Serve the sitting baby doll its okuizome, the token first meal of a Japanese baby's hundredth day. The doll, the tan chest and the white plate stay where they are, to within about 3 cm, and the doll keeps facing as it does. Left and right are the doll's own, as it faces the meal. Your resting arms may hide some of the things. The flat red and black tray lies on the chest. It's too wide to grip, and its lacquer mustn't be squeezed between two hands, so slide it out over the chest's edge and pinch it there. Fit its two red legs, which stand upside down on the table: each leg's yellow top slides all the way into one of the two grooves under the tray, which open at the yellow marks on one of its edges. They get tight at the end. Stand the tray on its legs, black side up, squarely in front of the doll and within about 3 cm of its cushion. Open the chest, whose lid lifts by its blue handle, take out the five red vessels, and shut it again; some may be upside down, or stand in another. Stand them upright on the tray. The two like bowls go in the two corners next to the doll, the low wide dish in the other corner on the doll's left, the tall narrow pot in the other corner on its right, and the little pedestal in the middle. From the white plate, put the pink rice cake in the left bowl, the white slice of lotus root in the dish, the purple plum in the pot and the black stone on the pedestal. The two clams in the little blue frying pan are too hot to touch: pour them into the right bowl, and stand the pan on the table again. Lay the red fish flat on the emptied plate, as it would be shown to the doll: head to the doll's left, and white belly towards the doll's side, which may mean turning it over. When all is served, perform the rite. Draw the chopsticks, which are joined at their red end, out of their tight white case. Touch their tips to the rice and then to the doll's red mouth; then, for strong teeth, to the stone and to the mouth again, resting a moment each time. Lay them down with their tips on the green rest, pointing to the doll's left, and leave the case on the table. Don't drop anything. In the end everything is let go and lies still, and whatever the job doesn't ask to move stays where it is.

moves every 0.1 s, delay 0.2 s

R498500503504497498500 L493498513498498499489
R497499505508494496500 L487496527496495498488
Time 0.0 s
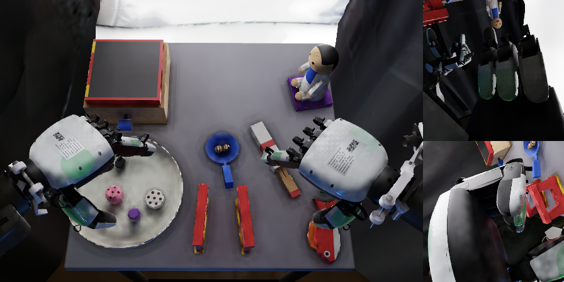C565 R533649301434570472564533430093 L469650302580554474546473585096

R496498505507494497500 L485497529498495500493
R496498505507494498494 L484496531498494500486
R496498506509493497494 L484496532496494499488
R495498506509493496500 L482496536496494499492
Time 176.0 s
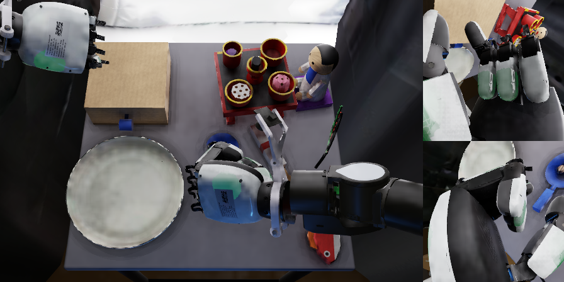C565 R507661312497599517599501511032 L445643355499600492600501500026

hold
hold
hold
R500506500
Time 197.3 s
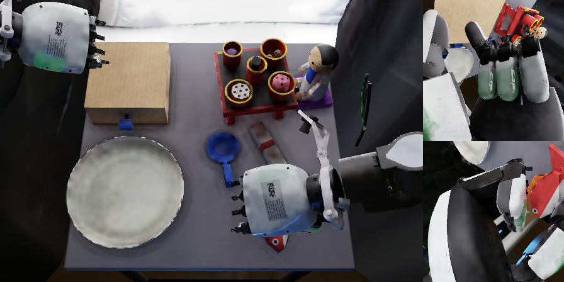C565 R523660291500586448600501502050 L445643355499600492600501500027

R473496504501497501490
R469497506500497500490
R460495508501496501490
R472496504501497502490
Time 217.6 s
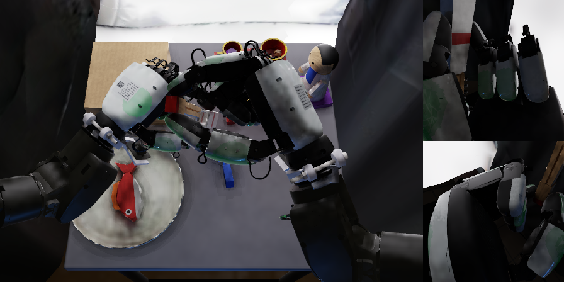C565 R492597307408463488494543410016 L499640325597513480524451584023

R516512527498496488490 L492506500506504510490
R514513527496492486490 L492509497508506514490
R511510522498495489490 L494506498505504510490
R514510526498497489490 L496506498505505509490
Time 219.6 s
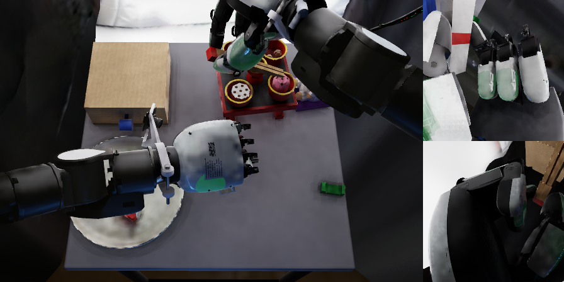C565 R503623342410541486515500401016 L507655312532594487594470514023

L530509510511497516490
L530512517509493513490
L529514522508490510490
L522510519507492507490
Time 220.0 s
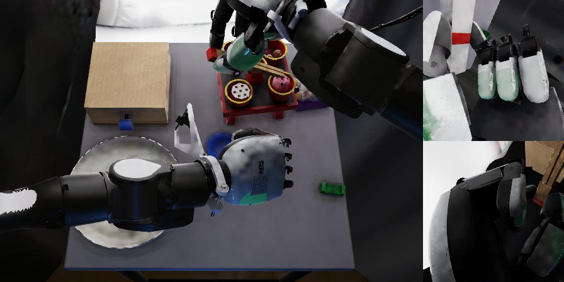C565 R503623342410541486515500401016 L516659314511599501599489513023

L518510520507492506490
L515513517503489504490
L510513520504489505490
L508509512503494503490
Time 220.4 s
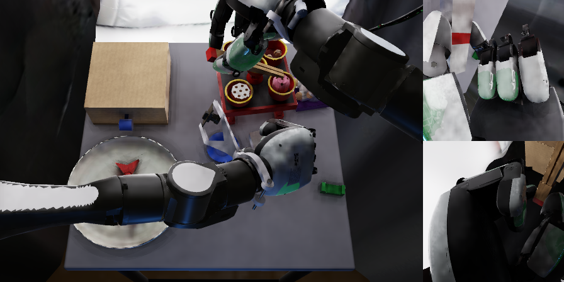C565 R503623342410541486515500401016 L523663322501600509597496525023

L507509508502494502490
L505508508502492502490
L503508509502492502490
L503506506501495501490
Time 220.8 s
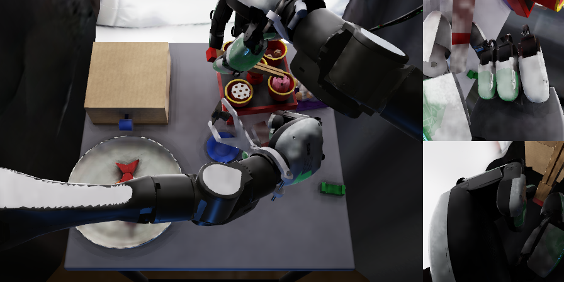C565 R503623342410541486515500401016 L526667327496599513593499536023

L502506502
L501507501
L500508501
L499508501
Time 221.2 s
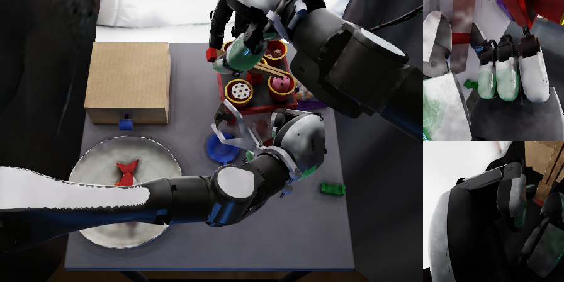C565 R503623342410541486515500401016 L527669329495599513591499541023

L500506500
L500503500500500500523
L500501500500500500523
L500501501500500500513
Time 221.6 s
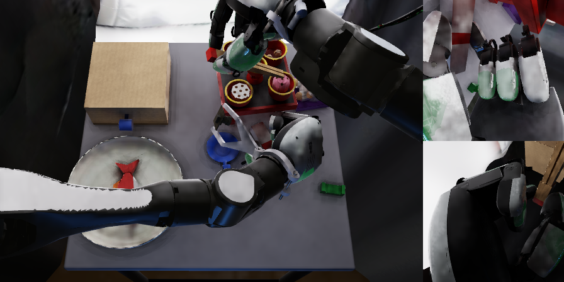C565 R503623342410541486515500401015 L526672329494599513591500542023

L500501501501500500510
L500500501501500500507
L499500500500500501506
L500501499500500500505
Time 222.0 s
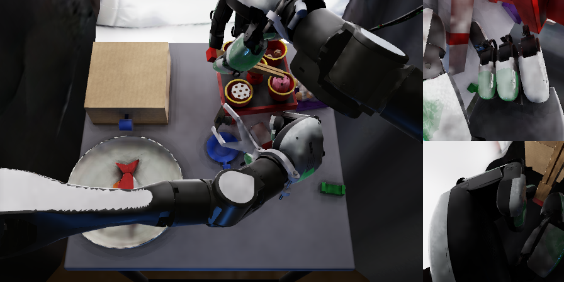C565 R503623342410541486515500401015 L527672329495599514591499542033

hold
hold
hold
hold
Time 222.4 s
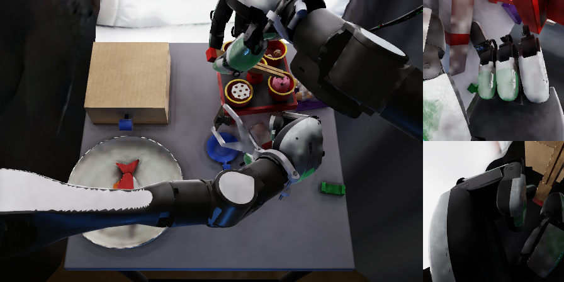C565 R503623342410541486515500401015 L527672329495599514591499542034

R500503500 L503492494
R500506500 L505483488
R501508500501500499490 L505476480
R500508501 L502472476500501498500
R501508501 L492476472
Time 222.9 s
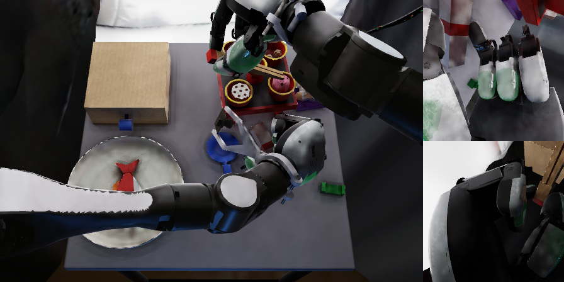C565 R503625342410541487515500401015 L527669326494599514591500542034

R500507500 L481480473
R500505500 L478483477500500499500
R500503500 L476484477
R501502500 L474484476
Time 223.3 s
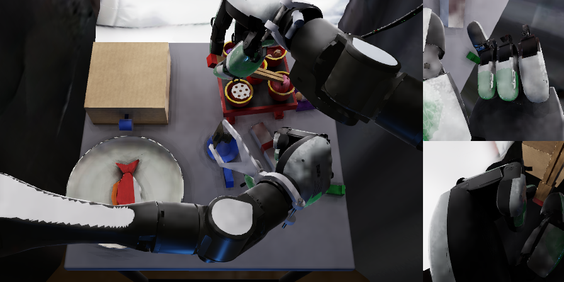C565 R503627342410542487515501401015 L525661315496599513592498540034

R501502500 L475484477500499500500
R501502500 L475485477
R501502500 L474485476499499501500
L474485477
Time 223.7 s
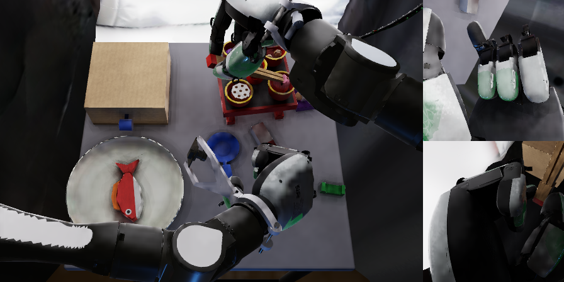C565 R503628342410542487515501401015 L516655306497599513592498540034

L474486476
L474486476
L475487476501499501500
L475489476
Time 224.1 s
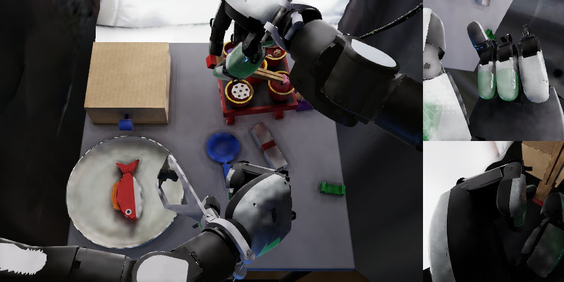C565 R503628342410542486516501401015 L507650296496599512592499540034

L477490478
L480491482501499500500
L483492486
L489495491
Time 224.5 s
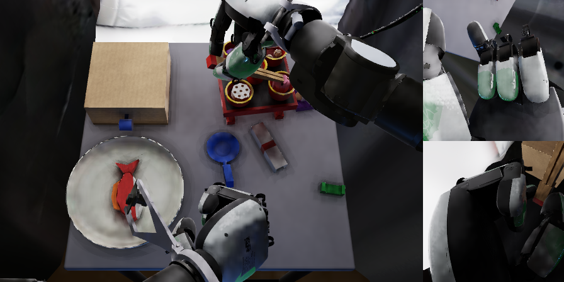C565 R503628342410542486516501401015 L499646287495599512591500540034

L491496492
L492496493
L493496493
L494496494
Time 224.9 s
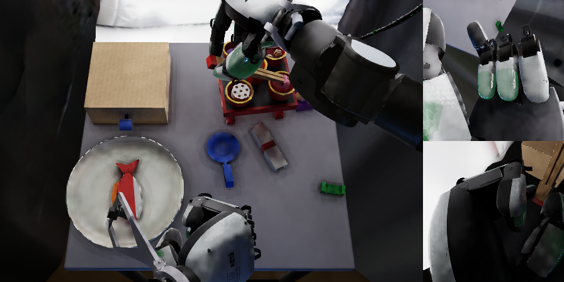C565 R503628342410542486516501401015 L494644283495599513591500541034

L494497495
L494497495501499500500
L494497495
L496497496
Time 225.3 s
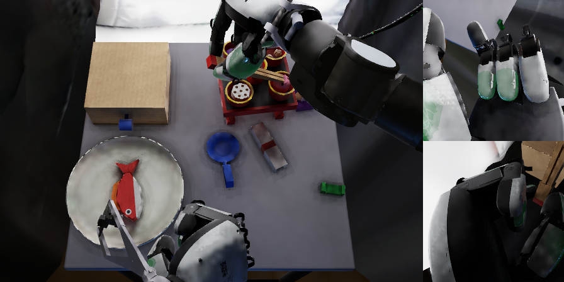C565 R503628342410542486516501401015 L492643281495599513591500541034

L497498498
hold
hold
hold
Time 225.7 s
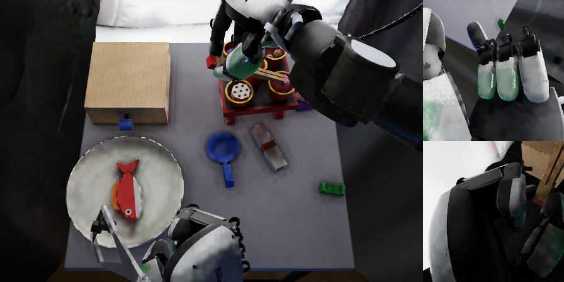C565 R503628342410542486516501401015 L491643280494599513591500542034

hold
R501491502500500499490
R503483504
R506486511499500501490
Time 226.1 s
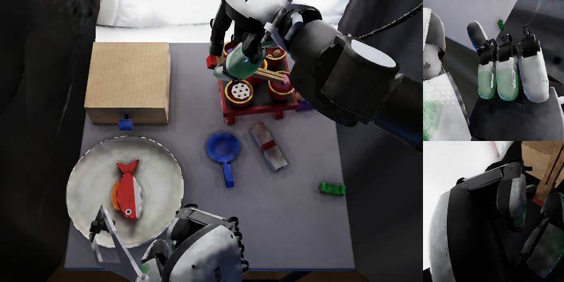C565 R503628342411543486516501401015 L491643280494599513591500542034

R509493516
R510498516
R508501513
R505504509
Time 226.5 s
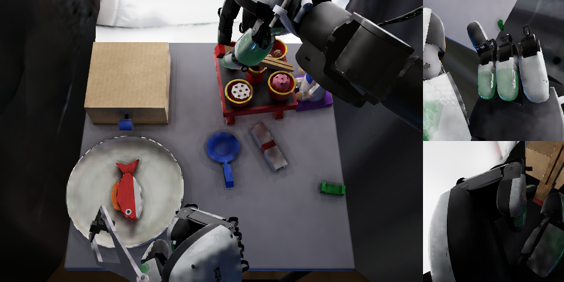C565 R507625346411544486516500401015 L491643280494599513591499542034

R503504506500500502490
R502503504
R501503504
R501503505501499502490
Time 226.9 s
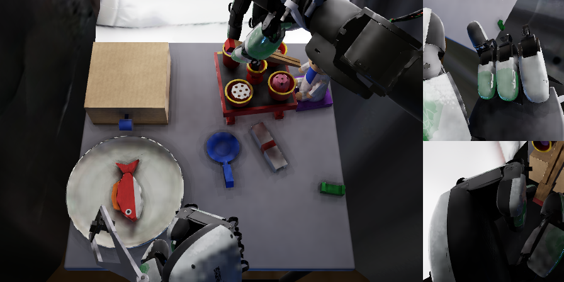C565 R510628349411543487515500401015 L491643280494599513591499542034

R501503505
R501501503
hold
R498498500
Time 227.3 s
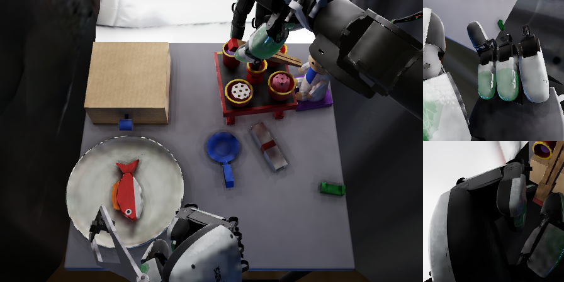C565 R511629351410542487515500401015 L491643280494599513591499542034

R498498500
R498498500
R498498500
hold
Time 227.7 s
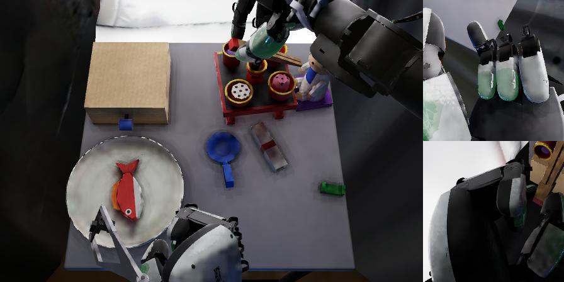C565 R511629351410542486515500401015 L491643280494599513591499542034

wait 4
R504501500500500501490
R508501501
R510502501
R509502501
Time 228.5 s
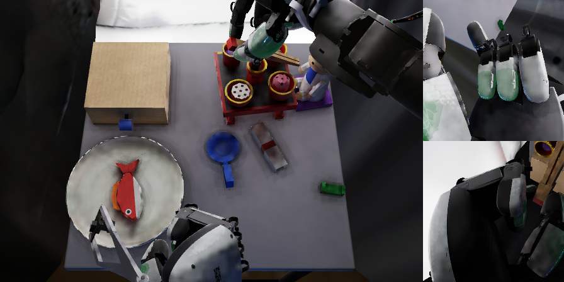C565 R511629351410541486516501401015 L491643280494599513591499542034

R508502501
R508501501
R509501501
R507501502
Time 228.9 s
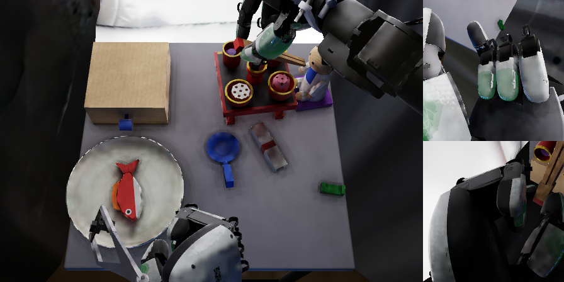C565 R513630351410541486516501401015 L491643280494599513591499542034

R505501501
R503501501
R502501500
R502501500
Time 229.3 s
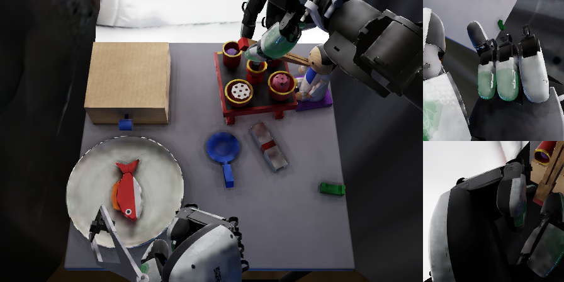C565 R515630351409540486516501401015 L491643280494599513591499542034

R502501500
R502501500
R502501500
hold
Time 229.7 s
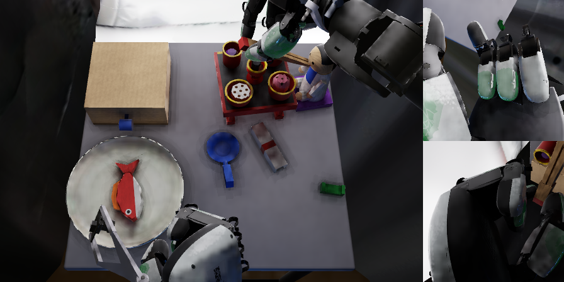C565 R515630351409540486516501401015 L491643280494599513591499542034

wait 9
R501500501
R502501501
hold
hold
hold
hold
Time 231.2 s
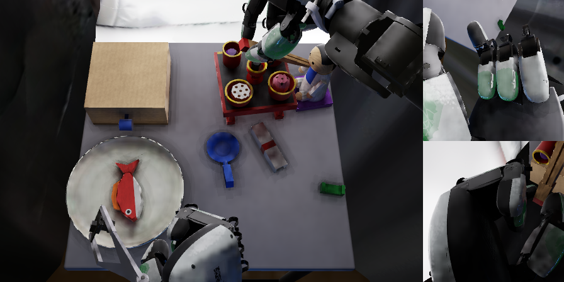C565 R515630351409540486516501401015 L491643280494599513591499542034

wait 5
R486494498
R472488495
R473489495
R460479492502497501490
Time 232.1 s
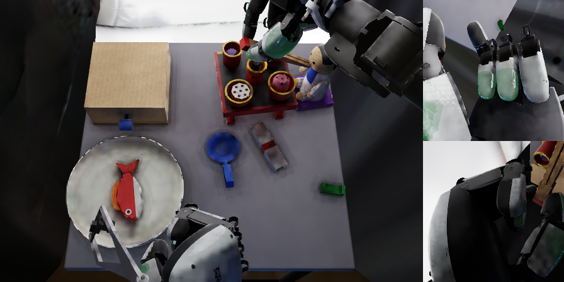C565 R515630352410541488513500401015 L491643280494599513591499542034

R449471491
R454476491501497502490
R464487491500497502490
R478496494
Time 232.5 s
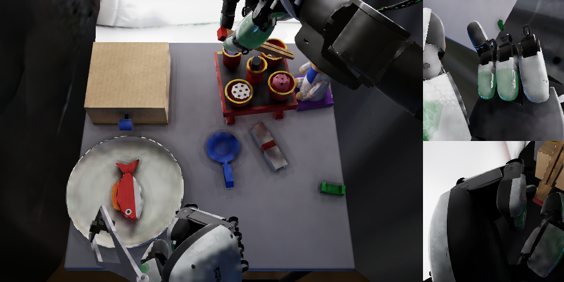C565 R504623351410543489513501401015 L491643280494599513591499542034

R486498496
R486497496
R485496496
R484496496
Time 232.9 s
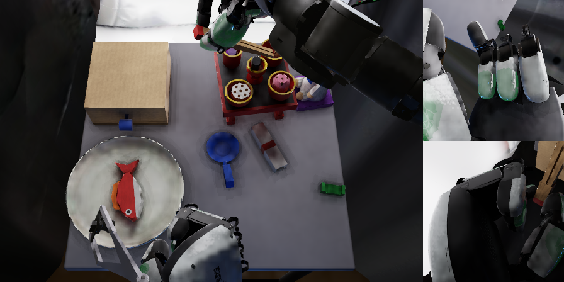C565 R498622350410543488514501401015 L491643280494599513591499542034

R486496496499498502490
R490496496
R492496497
R493496497
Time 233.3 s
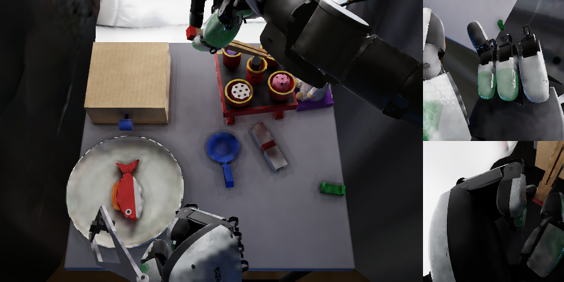C565 R495622350411543488514501401015 L491643280494599513591499542034

R493496497
R492496496
R493496497
R496498498
R498499499
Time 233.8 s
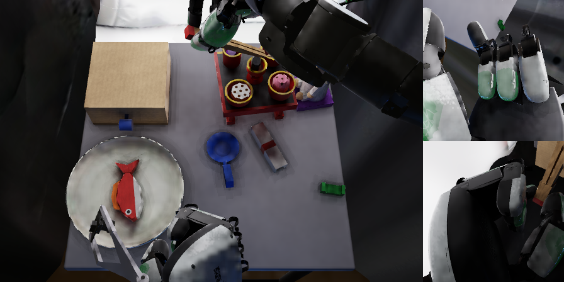C565 R495621350410542487514500401015 L491643280494599513591499542034

hold
hold
R497504498
R496507497
R496509497
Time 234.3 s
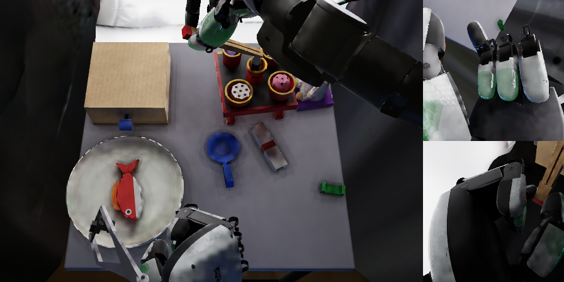C565 R494621350410541487515501401015 L491643280494599513591499542034

R497509497
R498509499
R500509499
R501510500
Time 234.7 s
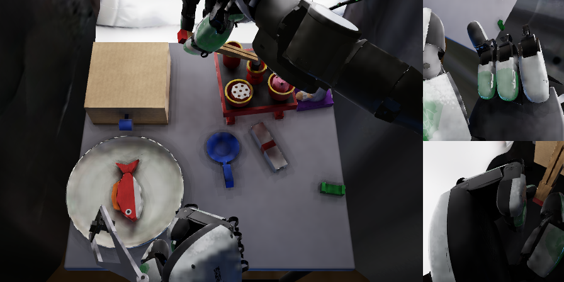C565 R492623349410541487515501401015 L491643280494599513591499542035

R501508501
R501505500
R501504500
R502503500
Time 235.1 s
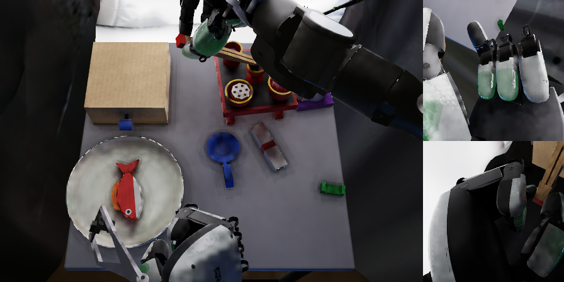C565 R491625349410541486515501401015 L491643280494599513591499542035

R502503500
R502503500
R501503500
R501503500
R501502500
R501502500
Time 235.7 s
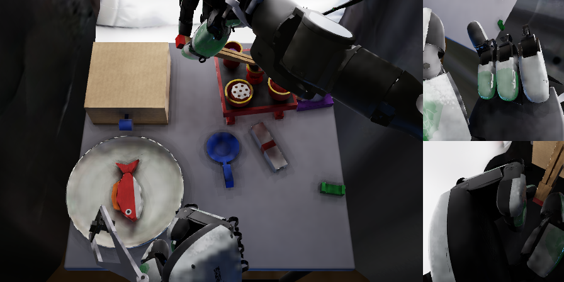C565 R491625349410541486516501401015 L491643280494599513591499542035

R501501500
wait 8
R503491501
R505482501
R517485503
R526490505503500502490
R533502506
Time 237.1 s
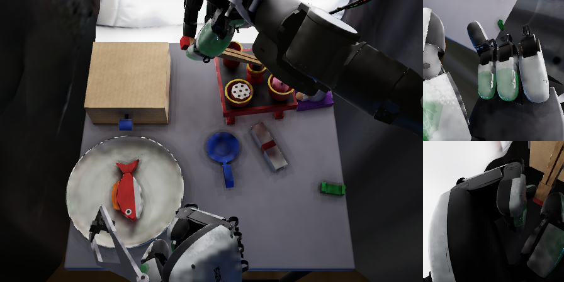C565 R494624348411542486515499401015 L491643280494599513591499542035

R534510507501501502490
R529511506
R519506504
R514503504500499502490
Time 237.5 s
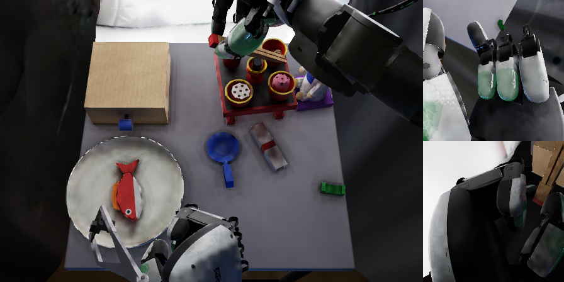C565 R505626350410541487515501401015 L491643280494599513591499542035

R511503503
R511503504
R510502504501500502490
R508499503
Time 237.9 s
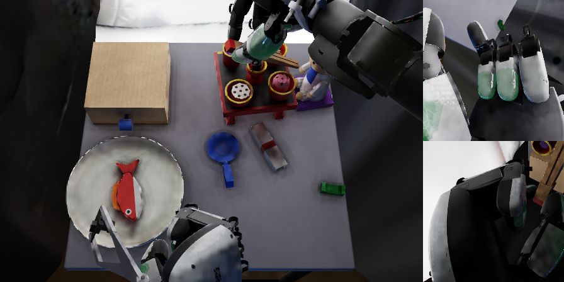C565 R511629350409540486516499401015 L491643280494599513591499542035

R506497503
R505496503
R505496503
R506497503
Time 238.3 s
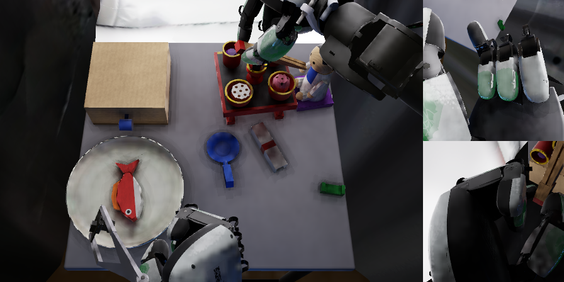C565 R514631351409539486515499401015 L491643280494599513591499542035

R506497503
R503496502
R501496502
R501496502
